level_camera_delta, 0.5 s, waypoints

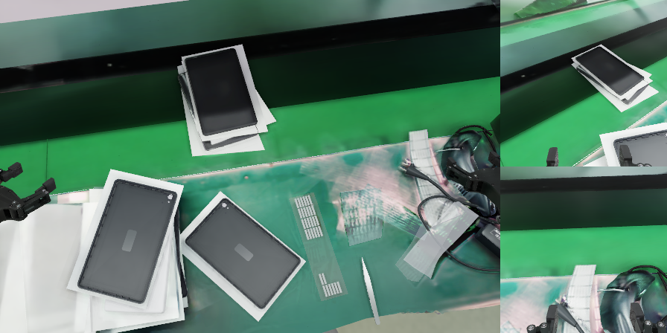R 393 699 297, -12 57 81, 99 0 15, 70. L -340 622 236, 42 46 78, 90 -11 -42, 61. Camera 852, 0 92 38, 100 0 0

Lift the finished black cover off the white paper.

L621547563517487466482
